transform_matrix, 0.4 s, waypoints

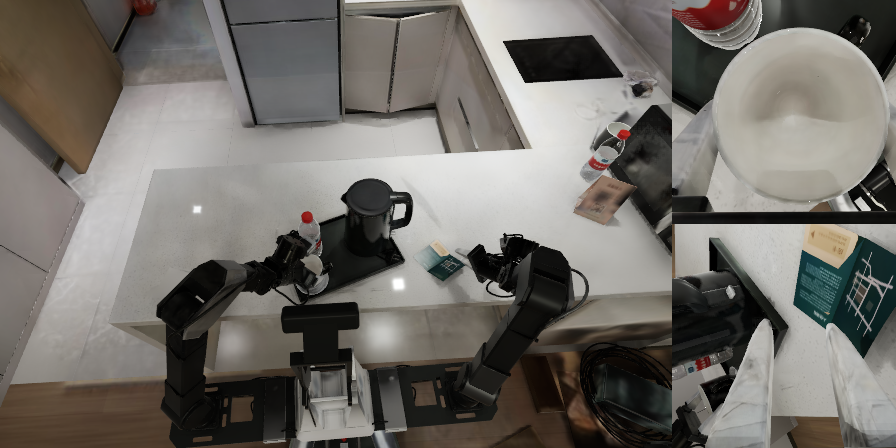R 342 -395 103, 69 41 -60, -43 -43 -79, 32. L 339 55 92, 44 -37 -81, -65 -76 0, 90. Camera -107 -22 1022, 54 -1 -84, -6 -100 -2
right matrix: 0.582 -0.431 0.689 0.342 -0.803 -0.434 0.407 -0.395 0.124 -0.791 -0.600 0.103; gripper: 0.032
left matrix: 0.620 -0.648 0.443 0.339 -0.528 -0.762 -0.375 0.055 0.580 -0.001 -0.815 0.092; gripper: 0.090

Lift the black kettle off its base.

right matrix: 0.513 -0.268 0.816 0.368 -0.713 -0.662 0.231 -0.335 0.478 -0.700 -0.530 0.136; gripper: 0.037
left matrix: 0.620 -0.647 0.444 0.339 -0.528 -0.762 -0.374 0.055 0.580 -0.002 -0.814 0.092; gripper: 0.049
